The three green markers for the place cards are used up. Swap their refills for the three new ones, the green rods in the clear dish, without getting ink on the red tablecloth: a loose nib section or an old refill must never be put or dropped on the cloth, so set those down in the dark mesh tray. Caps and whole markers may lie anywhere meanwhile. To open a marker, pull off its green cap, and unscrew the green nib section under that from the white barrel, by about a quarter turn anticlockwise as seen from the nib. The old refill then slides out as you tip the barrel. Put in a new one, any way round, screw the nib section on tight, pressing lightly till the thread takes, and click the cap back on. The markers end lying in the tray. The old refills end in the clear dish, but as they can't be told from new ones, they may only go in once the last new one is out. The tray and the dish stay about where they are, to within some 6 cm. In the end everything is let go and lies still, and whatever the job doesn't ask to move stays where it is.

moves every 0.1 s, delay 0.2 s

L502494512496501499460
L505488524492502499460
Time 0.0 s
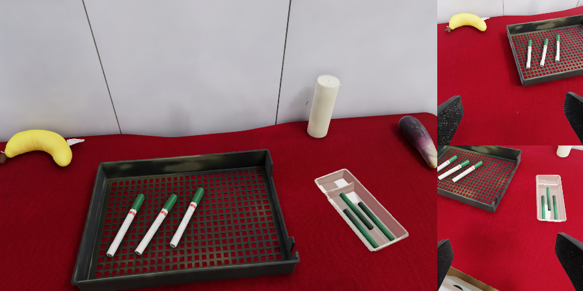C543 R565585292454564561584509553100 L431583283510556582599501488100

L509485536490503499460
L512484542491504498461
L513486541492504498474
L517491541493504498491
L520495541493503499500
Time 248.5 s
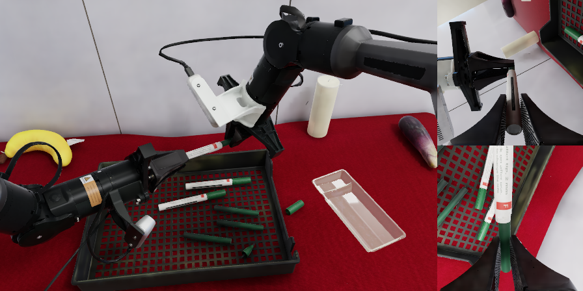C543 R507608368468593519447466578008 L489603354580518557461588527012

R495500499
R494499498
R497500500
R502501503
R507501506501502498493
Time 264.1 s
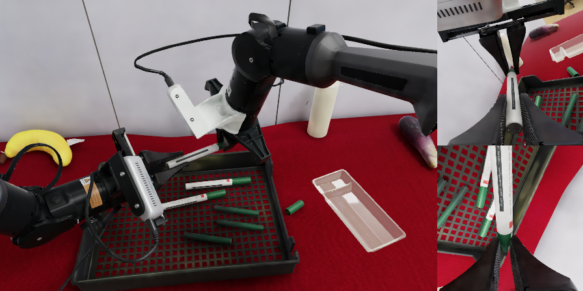C543 R504607366480594526448467579009 L489603354581514557538561431012

R501502498 L500501501551508538490
R501502498 L500501502552508539490
R501502498 L500501502551508539490
R502503498 L501501501554509541490
R502503497 L501501501554509541490
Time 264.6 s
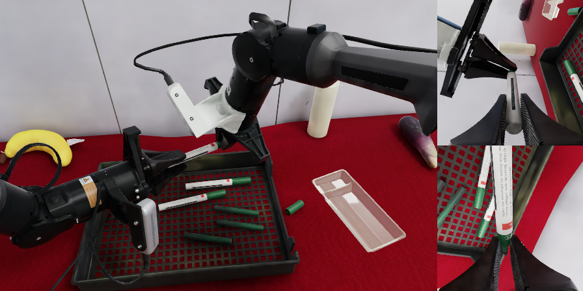C543 R504607366479594527448466578009 L489603354581517557488599488012

R502503497 L501501501537506528490
R502503497 L501501501521503516490
R502503497 L502500501508501507490
R502503497 L502500500503501503490
R502503497
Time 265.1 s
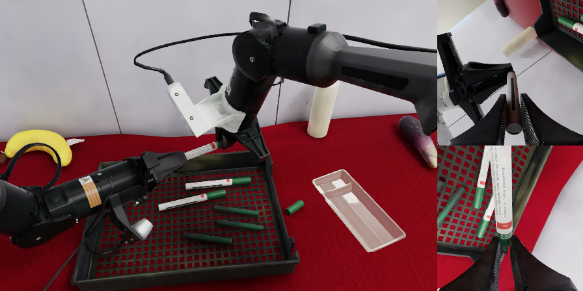C543 R504607366479594527448466578009 L489603354579518558453579539012

R502503497
R502503497
R502503497
R502503497499500499518
R502503497499500499518
R502503498499500499512
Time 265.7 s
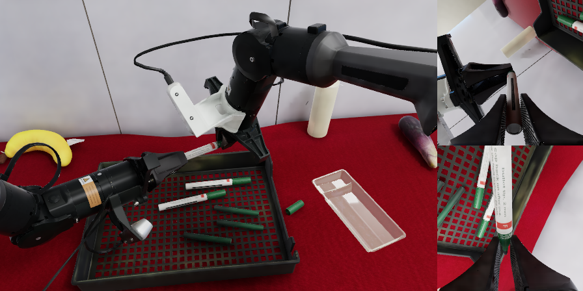C543 R504607366479594527448466578011 L489603354579518558452578541012

R509501507 L498502501
R513500511501503498500 L497502501
R511500510502502499500 L498502501
R508500508 L498502501
R516498513 L498501501
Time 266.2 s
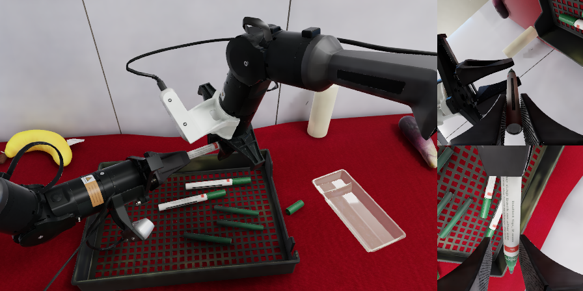C543 R502608363478595524448468579025 L490603354580518557451576543012

R524496518 L498501501
R533503513499500498500
R537511504497499496500
R532515496495499495500
R530519491494498494500
